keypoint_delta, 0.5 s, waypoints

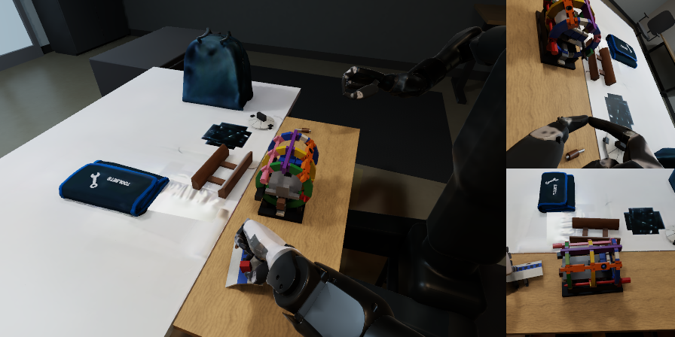R 266 387 827, -79 45 -43, -61 -68 40, 0, tips 10 99 174, 10 121 182, -6 89 119, -24 94 123, -44 99 121. L -13 528 336, -56 82 7, 12 0 99, 27, tips -14 100 176, -12 151 179, 3 103 116, 23 104 115, 41 111 118. Camera 570, 0 63 77, 100 0 0

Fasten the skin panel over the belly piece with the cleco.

R500500500500500500500500500r500500500 L498508501499499496499499505t500500500i500500500
